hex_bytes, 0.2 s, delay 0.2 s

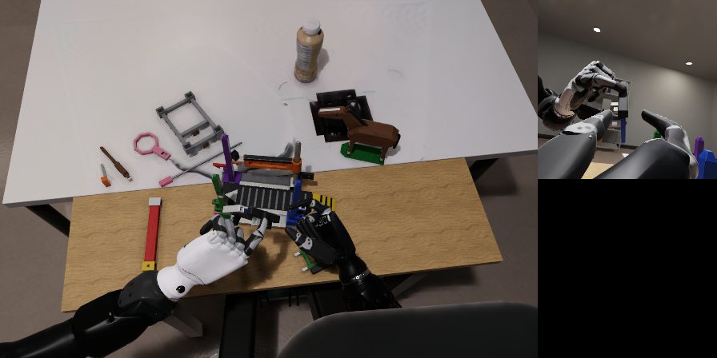R 36 649 248, -87 -48 6, 16 -18 97, 30, tips -1 91 172, -1 140 179, -14 100 120, -32 100 120, -50 102 118. L -32 638 247, 47 21 86, 69 -70 -21, 59, tips -2 87 168, -7 157 175, 7 102 116, 26 106 115, 44 111 111. Camera 872, 0 90 45, 100 0 0

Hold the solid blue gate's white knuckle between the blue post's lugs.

8067FD810800800800B7F800800800800800800800800800800800800800800800800800800800800800D7B800800800800800800800800800800800800800800800
